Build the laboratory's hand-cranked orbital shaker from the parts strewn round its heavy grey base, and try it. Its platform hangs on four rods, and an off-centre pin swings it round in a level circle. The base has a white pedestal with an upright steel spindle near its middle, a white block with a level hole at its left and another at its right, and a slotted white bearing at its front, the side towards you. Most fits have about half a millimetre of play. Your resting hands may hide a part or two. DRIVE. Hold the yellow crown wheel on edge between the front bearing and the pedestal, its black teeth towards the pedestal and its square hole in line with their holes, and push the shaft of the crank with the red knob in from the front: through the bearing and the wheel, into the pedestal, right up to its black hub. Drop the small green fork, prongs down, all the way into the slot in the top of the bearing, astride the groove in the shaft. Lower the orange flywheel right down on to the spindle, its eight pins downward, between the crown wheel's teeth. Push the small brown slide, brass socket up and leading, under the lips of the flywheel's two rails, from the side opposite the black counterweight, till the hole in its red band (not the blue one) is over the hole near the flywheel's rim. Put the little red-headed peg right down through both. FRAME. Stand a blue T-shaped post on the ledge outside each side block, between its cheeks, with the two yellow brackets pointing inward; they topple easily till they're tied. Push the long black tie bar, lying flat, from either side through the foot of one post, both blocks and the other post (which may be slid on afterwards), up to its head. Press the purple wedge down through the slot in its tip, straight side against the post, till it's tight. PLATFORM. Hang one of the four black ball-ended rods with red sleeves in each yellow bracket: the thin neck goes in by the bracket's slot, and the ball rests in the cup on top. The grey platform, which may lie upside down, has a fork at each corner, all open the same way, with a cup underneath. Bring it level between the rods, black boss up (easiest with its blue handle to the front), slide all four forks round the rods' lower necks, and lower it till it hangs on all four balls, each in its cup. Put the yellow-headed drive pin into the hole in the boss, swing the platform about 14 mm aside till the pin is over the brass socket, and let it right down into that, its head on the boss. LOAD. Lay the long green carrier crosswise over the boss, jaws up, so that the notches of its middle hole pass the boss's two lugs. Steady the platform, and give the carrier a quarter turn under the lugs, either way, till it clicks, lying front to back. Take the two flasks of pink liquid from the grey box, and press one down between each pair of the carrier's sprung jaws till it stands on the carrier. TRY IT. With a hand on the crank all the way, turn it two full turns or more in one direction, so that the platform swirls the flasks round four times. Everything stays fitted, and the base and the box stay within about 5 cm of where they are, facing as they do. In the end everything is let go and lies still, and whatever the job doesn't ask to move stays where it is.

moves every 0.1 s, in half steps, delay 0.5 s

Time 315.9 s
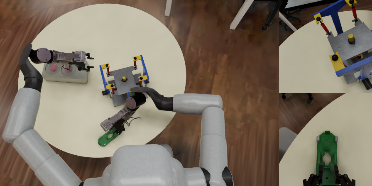C571 R461781296450577460437500577021e571710310 L438742378564573524499532405037e397683283

hold
R493512493500500500534
R486522488500500500534
R485526484500500500524
R488524487500500500507
R493514493
R493512493
R492514494
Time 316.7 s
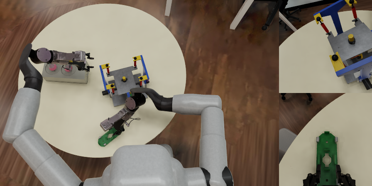C571 R460783296450577459437500578040e570711310 L438742378564573524499532405037e397683283

R493514493
R493514493
R493512493
R493512493
R496510496
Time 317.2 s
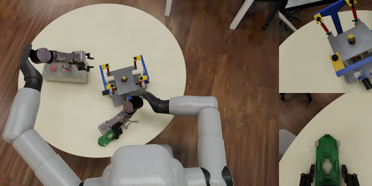C571 R458787293450577459437500578055e567714309 L438742378564573524499532405037e397683283

R499506499
hold
hold
hold
hold
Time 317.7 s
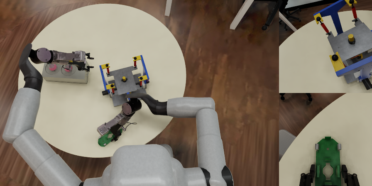C571 R456790292450577459437501578055e565715309 L438742378564573524499532405037e397683283

R500500500501500499460
R499500499501500499460
R500500500500500500460
R500500500500500500460
R500500500500500500460
R501500501500500500460
R501452501
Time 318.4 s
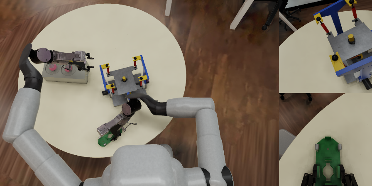C571 R456790291450577459437500578044e565715309 L438742378564573524499532405037e397683283

R501404501
R497422506
R498470507
R501498501
hold
hold
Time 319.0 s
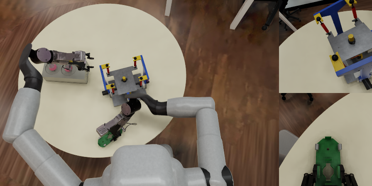C571 R456785291451577459437502578044e565714309 L438742378564573524499532405037e397683283

hold
R524464522e524476505
R567400558e566438508
R575378572e578428503
R540426547e545458501
R508478511
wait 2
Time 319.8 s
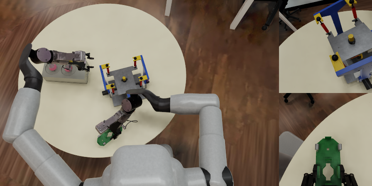C571 R460774293451576458436502577044e569708311 L438742378564573524499532405037e397683283

hold
R502470540498506507490e514492497
R516390638499524525490e547470491
R550286749508544548490e584444478
R546338686511532534490e561458483
R581302683516532540490e561458474
R617254673517530553490e570456466
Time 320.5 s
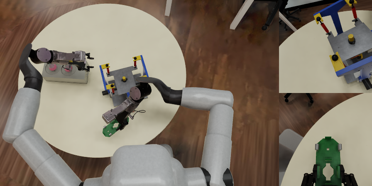C571 R467760301449576458437501578044e580699310 L438742378564573524499532405037e397683283

R596316641518528539490e554466473
R562398565512514519490e529482484
R526458522505504509490e510494493
R518474519503504506490
R503498503
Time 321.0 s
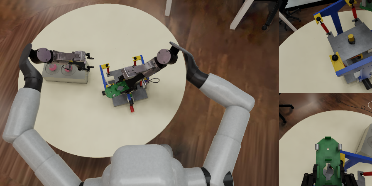C571 R483709350415550483467475591044e593691307 L438742378564573524499532405037e397683283

hold
hold
hold
R489520503496500496490e490498507
R460574505486500483490e461494523
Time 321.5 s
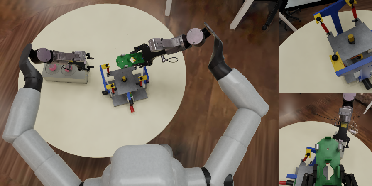C571 R491696358411544491475468591044e599687303 L438742378564573524499532405037e397683283

R432638504475502466490e427488540
R425680500473504451490e403482546
R442684497477506444490e395480540
R467654501487506449490e405480528
R487596504495504466490e435486516
R497538506500502486490e472492505
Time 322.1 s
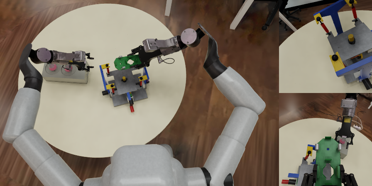C571 R487706359414550488473476593044e594686306 L438742378564573524499532405037e397683283

R500506506
hold
hold
hold
hold
